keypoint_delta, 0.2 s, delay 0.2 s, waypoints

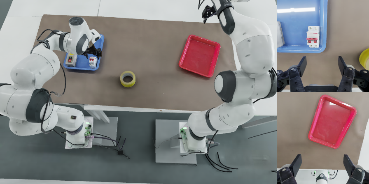R 435 756 713, 1 100 -3, 100 -1 -2, 88. L -289 988 620, -1 100 2, 100 1 -7, 72. Camera 1142, 1 94 35, 100 -2 0

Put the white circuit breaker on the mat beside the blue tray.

L470511535497499491507501500
